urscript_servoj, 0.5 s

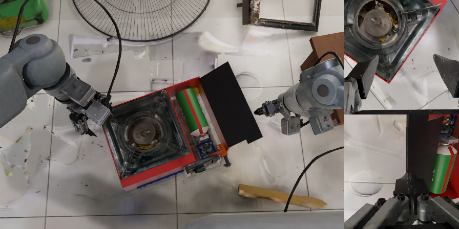R joints -4 32 -65 94 -77 41 -12, 417 -186 179, 11 37 -92, -35 88 31, 4. L joints -6 -29 64 -94 -3 -5 68, 372 241 243, -18 -26 -95, -82 57 0, 70. Camera 105 62 1183, 30 -1 -96, -2 -100 0
servoj([-0.0722, 0.5667, -1.1292, 1.6395, -1.3520, 0.7071, -0.2023]) # right
rq_move(246) # right
servoj([-0.0982, -0.5074, 1.1219, -1.6430, -0.0553, -0.0898, 1.1892]) # left
rq_move(78) # left

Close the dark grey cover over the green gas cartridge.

servoj([0.0077, 0.5931, -1.2409, 1.5493, -1.3355, 0.6649, -0.1016]) # right
rq_move(250) # right
rq_move(82) # left
